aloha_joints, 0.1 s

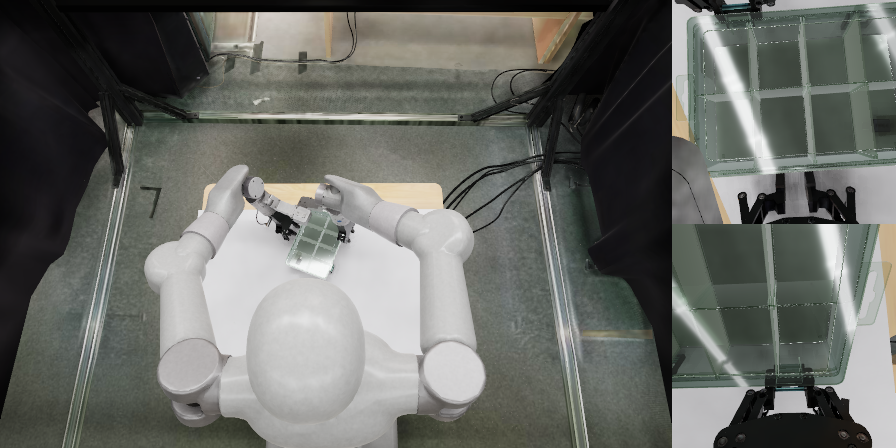R joints 76 3 -117 -54 59 65 31, 435 -59 39, -7 -16 -98, 93 -37 -1, 26. L joints -62 18 94 -36 -19 -17 -65, 458 110 25, -18 -44 -88, -92 38 0, 18. Camera 2 -37 1374, 33 1 -94, 0 -100 -1
[-1.082, 0.315, 1.637, -0.624, -0.323, -0.289, -1.138, 0.26, 1.330, 0.048, -2.039, -0.947, 1.025, 1.139, 0.549, 0.37]

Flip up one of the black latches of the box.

[-1.082, 0.315, 1.637, -0.624, -0.323, -0.289, -1.138, 0.26, 1.333, 0.052, -2.039, -0.953, 1.023, 1.144, 0.544, 0.24]
